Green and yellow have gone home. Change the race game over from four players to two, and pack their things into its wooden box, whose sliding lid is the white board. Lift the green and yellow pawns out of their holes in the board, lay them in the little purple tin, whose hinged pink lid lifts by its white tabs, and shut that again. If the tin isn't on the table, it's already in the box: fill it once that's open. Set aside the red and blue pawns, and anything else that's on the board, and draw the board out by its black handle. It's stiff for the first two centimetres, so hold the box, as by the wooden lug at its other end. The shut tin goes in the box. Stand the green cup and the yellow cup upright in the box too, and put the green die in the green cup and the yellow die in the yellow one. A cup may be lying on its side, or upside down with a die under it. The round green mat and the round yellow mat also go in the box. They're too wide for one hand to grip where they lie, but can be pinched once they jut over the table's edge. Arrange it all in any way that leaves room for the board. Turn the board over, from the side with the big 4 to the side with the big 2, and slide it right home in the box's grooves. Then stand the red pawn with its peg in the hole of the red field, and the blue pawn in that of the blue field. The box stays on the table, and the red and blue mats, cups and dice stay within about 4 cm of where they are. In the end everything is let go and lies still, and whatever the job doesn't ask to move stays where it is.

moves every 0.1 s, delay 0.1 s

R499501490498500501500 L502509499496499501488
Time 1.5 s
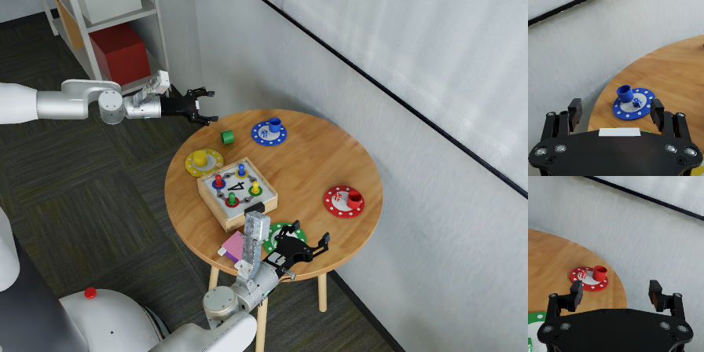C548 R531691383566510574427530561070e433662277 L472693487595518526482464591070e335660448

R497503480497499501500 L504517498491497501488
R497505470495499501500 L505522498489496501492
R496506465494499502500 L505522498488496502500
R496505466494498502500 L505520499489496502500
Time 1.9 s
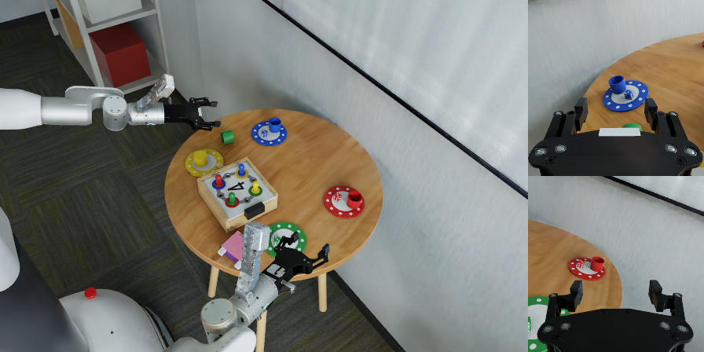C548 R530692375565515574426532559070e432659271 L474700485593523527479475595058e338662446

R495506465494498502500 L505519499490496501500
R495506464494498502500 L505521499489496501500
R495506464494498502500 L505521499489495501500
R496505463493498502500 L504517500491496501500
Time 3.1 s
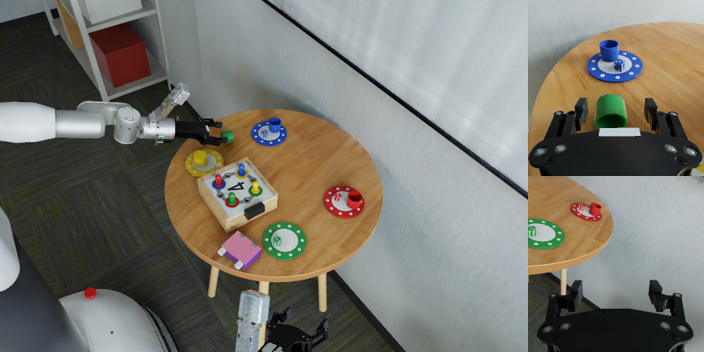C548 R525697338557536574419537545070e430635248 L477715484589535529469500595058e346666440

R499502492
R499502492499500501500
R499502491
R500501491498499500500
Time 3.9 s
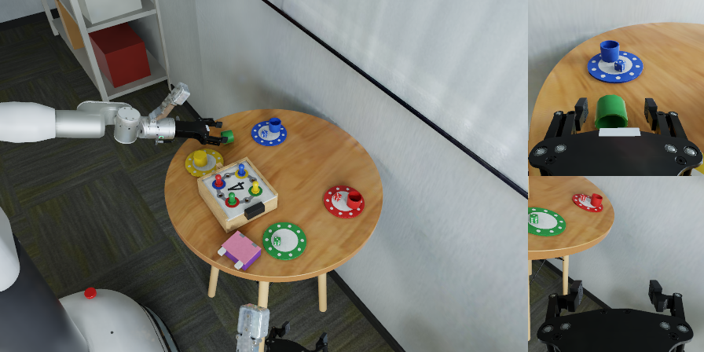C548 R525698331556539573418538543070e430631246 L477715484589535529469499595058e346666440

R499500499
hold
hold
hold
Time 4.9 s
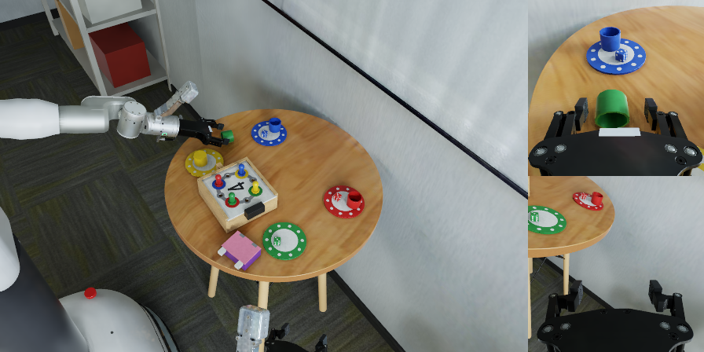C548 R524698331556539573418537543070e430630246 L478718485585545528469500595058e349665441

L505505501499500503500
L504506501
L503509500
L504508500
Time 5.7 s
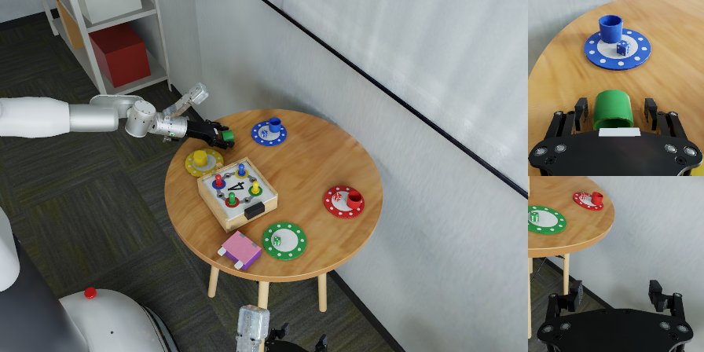C548 R524698331556539573418537543070e430630246 L481722486582550528468500595052e354664442

L501500499500501500477
L500500499500501500488
L500500500500500500488
L500500501500500500488
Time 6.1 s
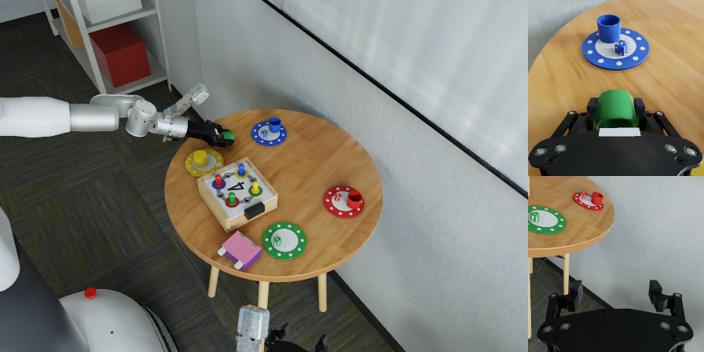C548 R524698331556539573418537543070e430630246 L481722486582550527469500595036e354664442

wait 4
L500492500
L500484500
L499482500503499504490
L496487501505498509490
L497491500506499511490
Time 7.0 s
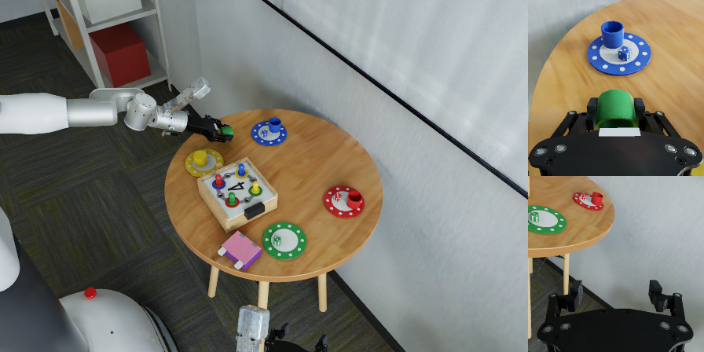C548 R524698331556539573418537543070e430630246 L480718487579554529468496595036e353664443

L498495501507499512490
L499496501506499509490
L500496500504500507490
L501498498509507507490
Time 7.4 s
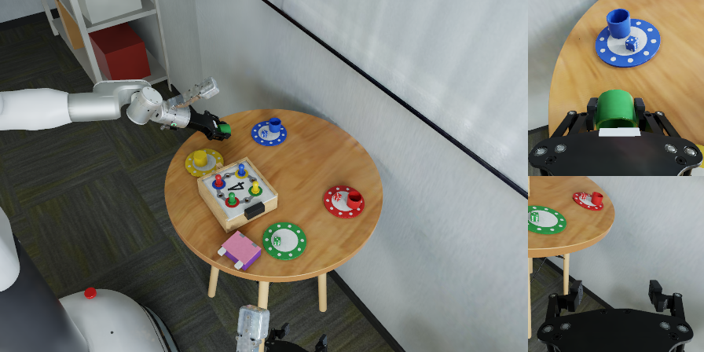C548 R524698331556539573418537543070e430630246 L478717488569563535468483593036e355662446

L503496499514513507490
L501499500523522512490
L501498500531529516490
L500499499533530517490
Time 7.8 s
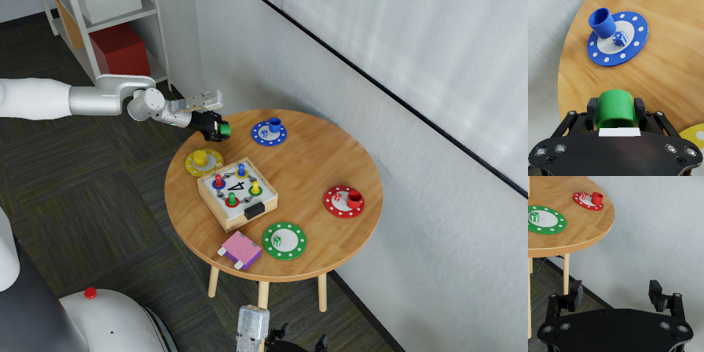C548 R524698331556539573418537543070e430630246 L479716487568564536495455589036e355657452

L501499498532530517490
L502499498532531517490
L502498500533531516490
L500499500532531517490
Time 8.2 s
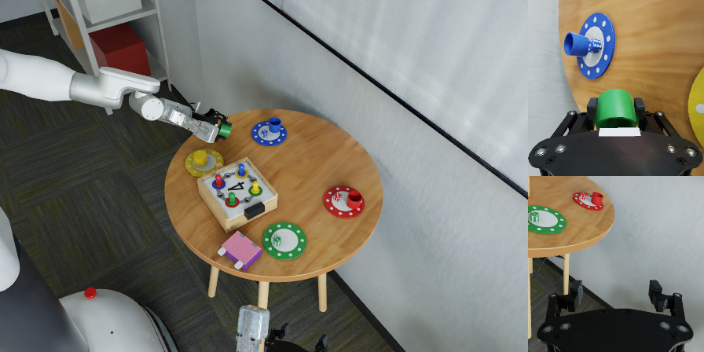C548 R524698331556539573418537543070e430630246 L479716487569563536544425549036e357647462

L500500499532530517490
L501498500526523513490
L501499498518517510490
L500499499510509509490
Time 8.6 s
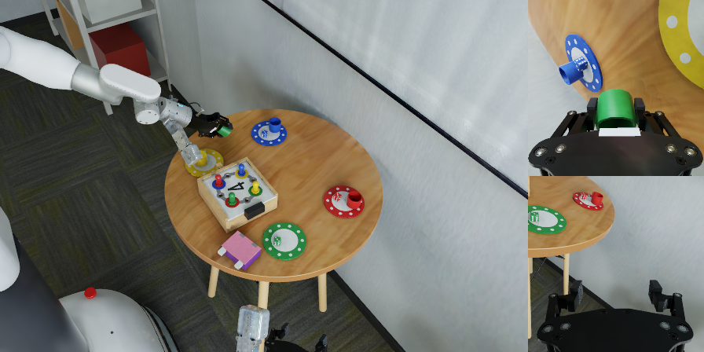C548 R524698331556539573418537543070e430630246 L479716488568564536569428496036e361639468

L498499500505502508490
L499499500505501511490
L498500499506501515490
L499498500506500516490
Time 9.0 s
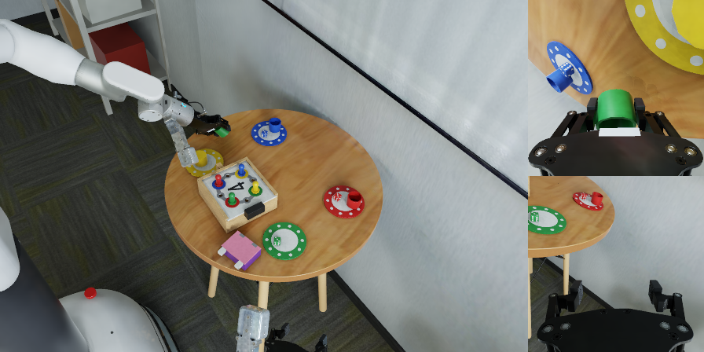C548 R524698331556539573418537543070e430630246 L476717488558571539580442486036e365635468

L498499501506500517490
L498499501506501517490
L498499502505502517490
L498499503504502517490
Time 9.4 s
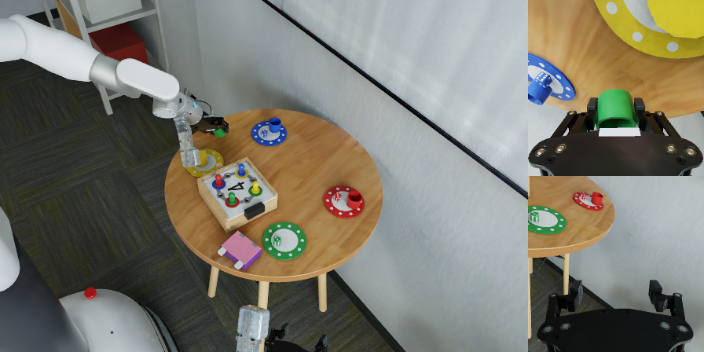C548 R524698331556539573418537543070e430630246 L474718489538581545592466482036e376632466

L498499503503501517490
L497501502503501518490
L497501503503501518490
L499504502501500510490
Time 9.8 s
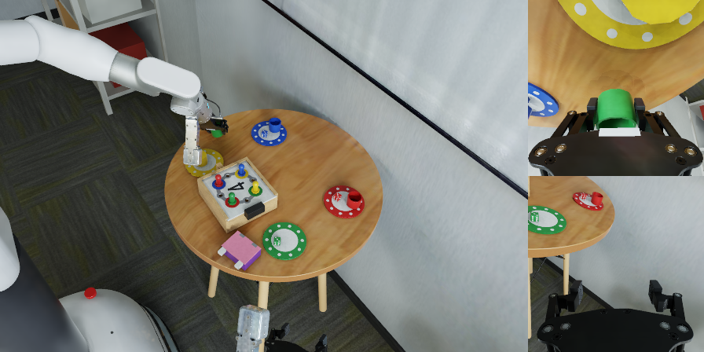C548 R524698331556539573418537543070e430630246 L472719489516586548597493479036e387629460

L502506502
L500508501
L499509498
L500509498
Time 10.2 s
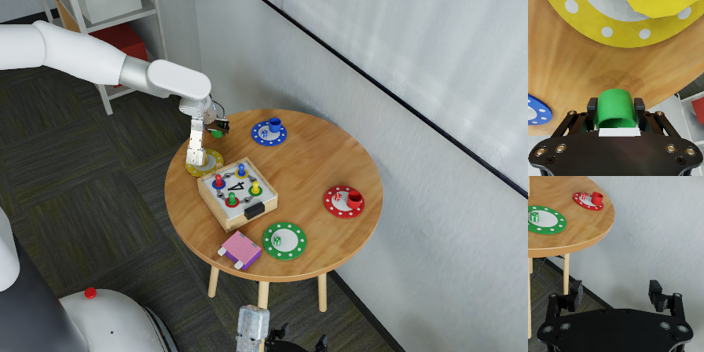C548 R524698331556539573418537543070e430630246 L472720491512587549598498479036e392629456

L500509498500501501490e506499494
L500506498500501501514e505498496
L501500501501500501508
L502499500501500500505
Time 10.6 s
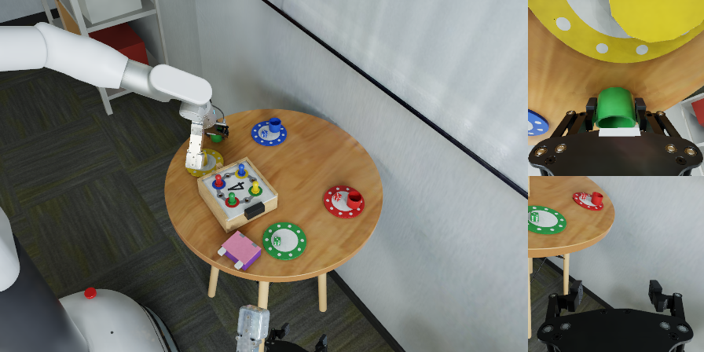C548 R524698331556539573418537543070e430630246 L471723490511587548598500479041e393630454

L501500498
hold
hold
hold
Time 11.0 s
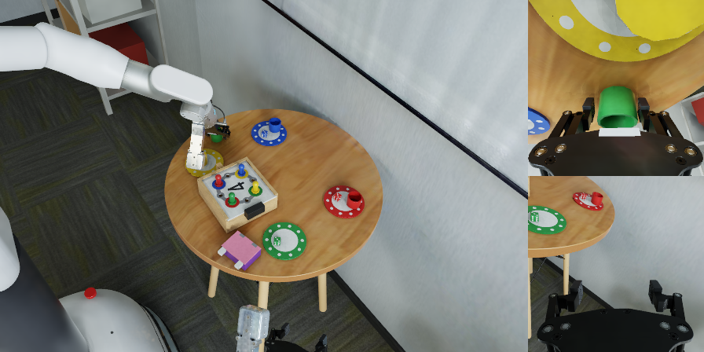C548 R524698331556539573418537543070e430630246 L472723490511587549598500479044e393629454

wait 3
L500490498
L499480495
L499475488499506499513
L497476482498512500513
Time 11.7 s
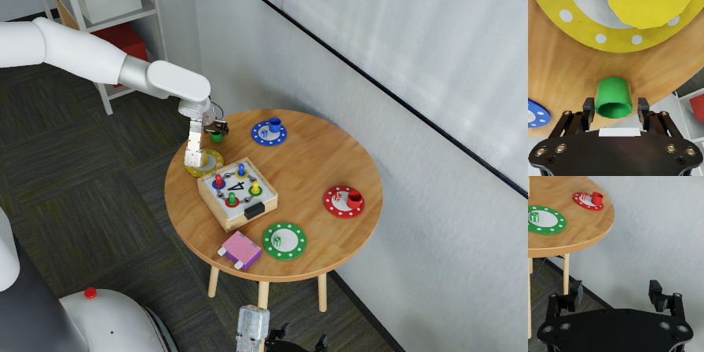C548 R524698331556539573418537543070e430630246 L470718489511587549597501478046e391627457

L495482480498515500509
L495488480498517500500
L493493480498518500500e484482516
L493494480499518500500e486481514
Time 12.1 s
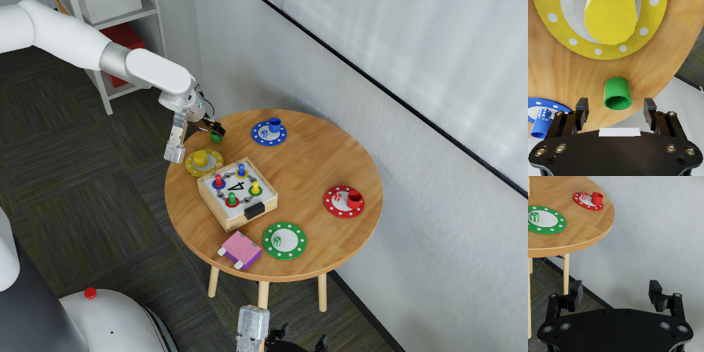C548 R524698331556539573418537543070e430630246 L468712481521588543590500457057e383622466

L492495481500518500500
L493498481500518500500
L492500481500518500500
L493502481500517500500
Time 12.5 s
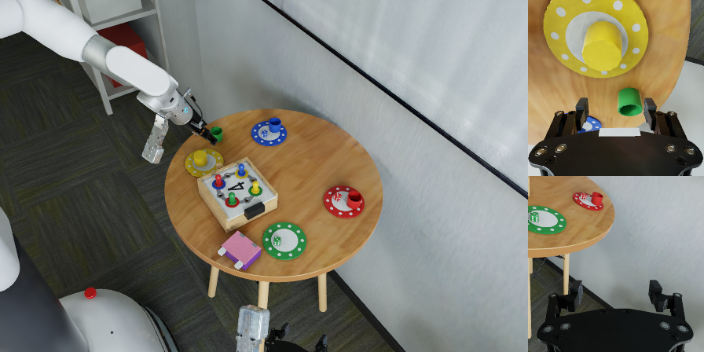C548 R524698331556539573418537543070e430630246 L465711473531588536576499435057e377617471

L495502488500510500500
L496502490500508499500
L497501490501509499500
L495503490501508500500
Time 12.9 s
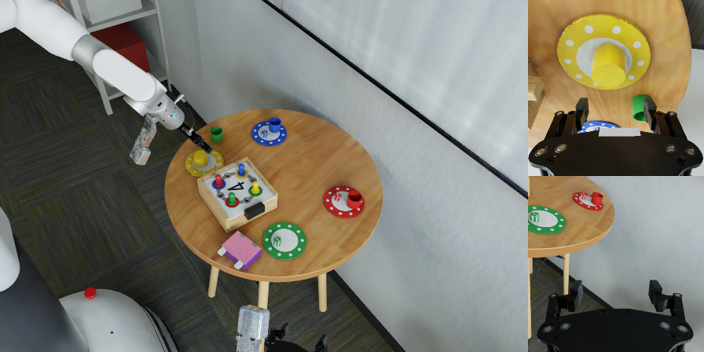C548 R524698331556539573418537543070e430630246 L463712468538587531564499423057e373616473

L497502492500507500500
L498501495500505500500
L498500496500504499500
L498501493500506499500
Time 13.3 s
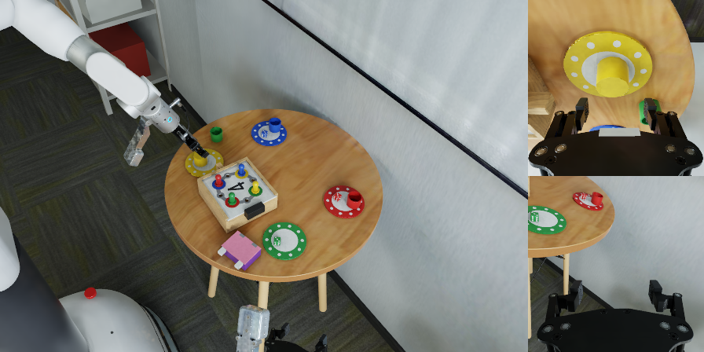C548 R524698331556539573418537543070e430630246 L462713465541587528557500418057e371615474

L497502493500506500500
L498501495500504500500
L499500498
hold
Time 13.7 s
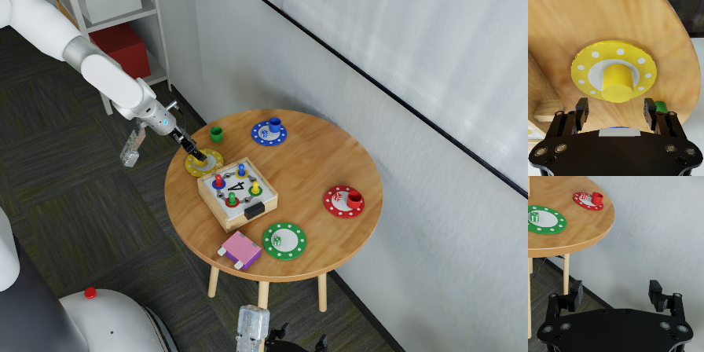C548 R524698331556539573418537543070e430630246 L461713463543587525552500414057e370615474

hold
hold
L502502500
L502505500
L502506501
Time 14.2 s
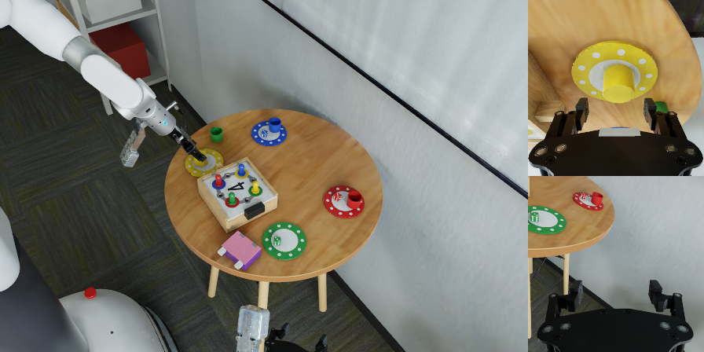C548 R524698331556539573418537543070e430630246 L461713463543587525551499414057e370615474

L501508500
L502508500
L501508500
L501507501
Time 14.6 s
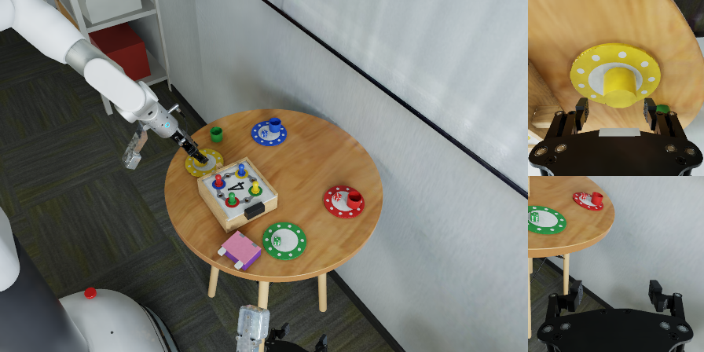C548 R524698331556539573418537543070e430630246 L462716463543587525551499414057e371616473

L501508501
L501507500
L501508500
L501508500
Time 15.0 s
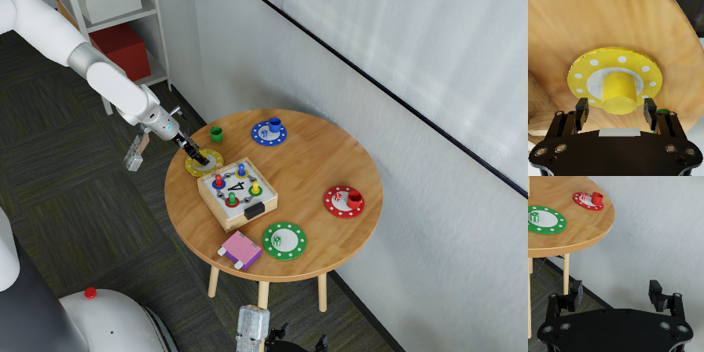C548 R524698331556539573418537543070e430630246 L463718464543587525551499414057e372617473

L501507500
L500507500
L500508500
L500508500
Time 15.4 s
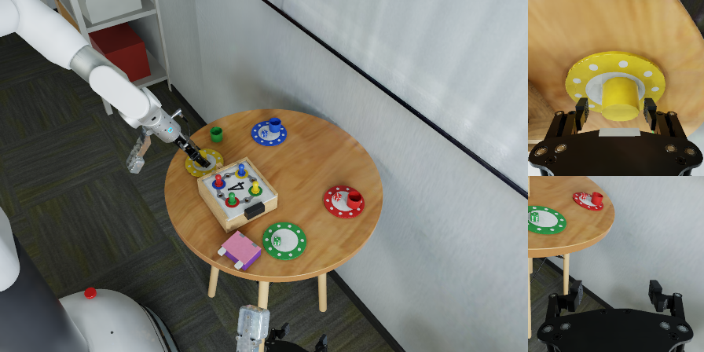C548 R524698331556539573418537543070e430630246 L463721464543587525551499414057e373619472

L500507500
L500506500
L499506499
L500506499
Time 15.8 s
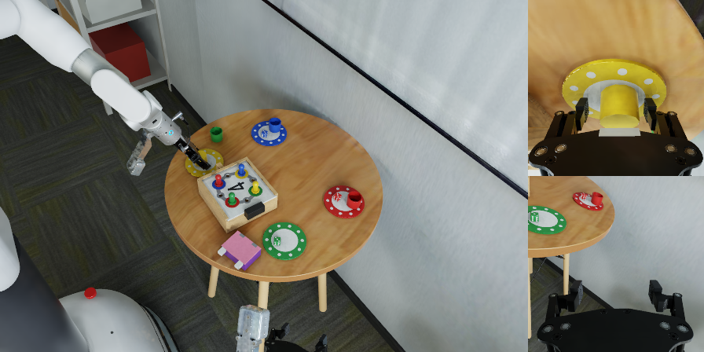C548 R524698331556539573418537543070e430630246 L463723464543587525551499414057e374620472

L500507499
L500507500
L499506499
L499506499
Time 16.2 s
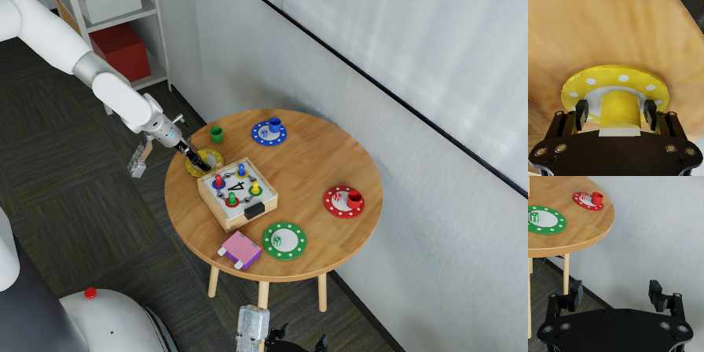C548 R524698331556539573418537543070e430630246 L463724464543586525551499414057e374621471

L500500500
L500500500500500500500
hold
hold
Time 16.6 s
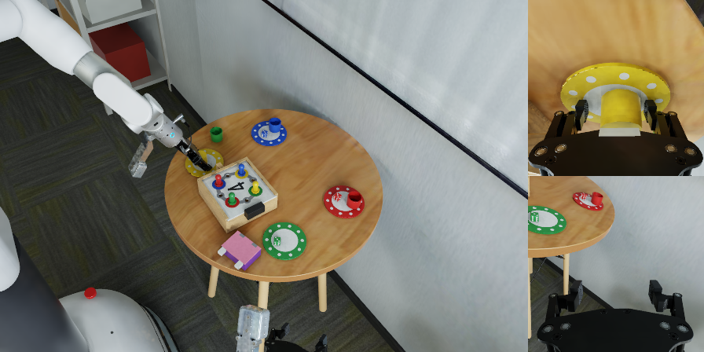C548 R524698331556539573418537543070e430630246 L464724464544586525551499414057e374621471

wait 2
L498498500
L497495501
L498493501
L499492502500500501500
L500493499500500501466
